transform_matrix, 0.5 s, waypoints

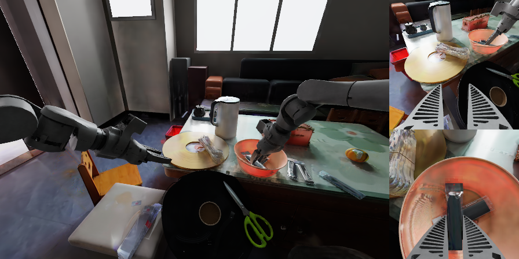R 639 -274 49, 36 10 -93, 29 -96 1, 32. L 517 146 166, 56 -52 -65, -69 -72 -3, 56. Base. Camera 31 23 531, 89 0 -45, 0 -100 0
right matrix: 0.886 0.287 0.363 0.639 0.268 -0.958 0.104 -0.274 0.378 0.005 -0.926 0.049; gripper: 0.032
left matrix: 0.451 -0.695 0.560 0.517 -0.464 -0.719 -0.518 0.146 0.762 -0.026 -0.647 0.166; gripper: 0.056
base: 0.000 0.000 0.000

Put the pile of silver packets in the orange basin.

right matrix: 0.885 0.288 0.365 0.639 0.269 -0.958 0.102 -0.274 0.379 0.008 -0.925 0.050; gripper: 0.000
left matrix: 0.457 -0.701 0.547 0.505 -0.479 -0.712 -0.513 0.187 0.749 -0.027 -0.662 0.156; gripper: 0.058
